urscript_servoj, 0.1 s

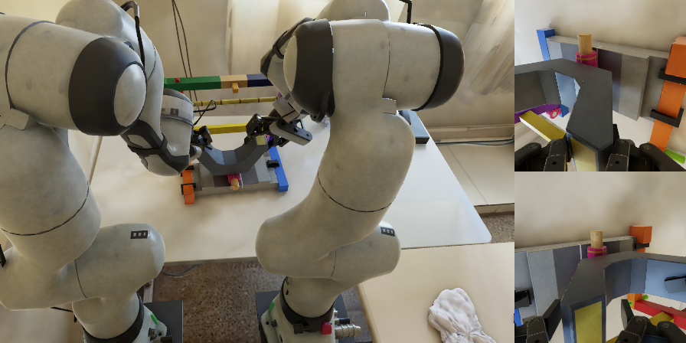R joints -6 -2 1 -144 48 135 138, 465 -146 166, 10 52 -85, -5 85 52, 67. L joints 9 -3 -32 -150 -102 161 -117, 464 12 156, 40 -49 -77, -6 83 -55, 40. Camera -317 -1 922, 66 -13 -74, -12 -99 7
servoj([-0.1093, -0.0383, 0.0255, -2.5135, 0.8378, 2.3578, 2.4014]) # right
rq_move(61) # right
servoj([0.1648, -0.0551, -0.5564, -2.6125, -1.7754, 2.8101, -2.0434]) # left
rq_move(138) # left

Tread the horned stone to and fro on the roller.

servoj([-0.1112, -0.0003, 0.0311, -2.4903, 0.8434, 2.3671, 2.3830]) # right
rq_move(63) # right
servoj([0.1661, -0.0497, -0.5554, -2.6115, -1.7758, 2.8137, -2.0395]) # left
rq_move(253) # left
